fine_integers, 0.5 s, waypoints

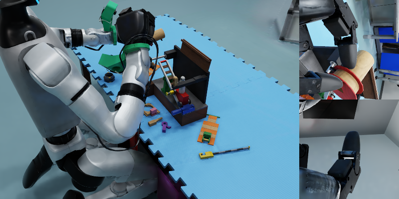R 300 8 294, 81 52 -28, -19 67 72, 53, tips 3 53 128, 0 116 121, -42 46 51. L 366 104 211, 3 -99 15, -98 -6 -18, 17, tips -4 -77 127, -5 -101 122, -46 -48 60. Camera -94 -681 655, 41 67 -62, 85 -53 0
29970,790,29449,2625,19513,9689,5340,258,5311,12794,-9,11614,12105,-4220,4592,5097,36627,10371,21071,10350,-12029,14415,1679,-408,-7714,12651,-508,-10082,12194,-4614,-4784,5998

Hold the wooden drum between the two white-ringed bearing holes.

29960,758,29426,2634,19524,9708,5991,269,5354,12791,-8,11610,12104,-4221,4594,5087,36771,12094,17800,11218,-10435,13945,0,-406,-7725,12644,-508,-10083,12195,-4614,-4784,5996
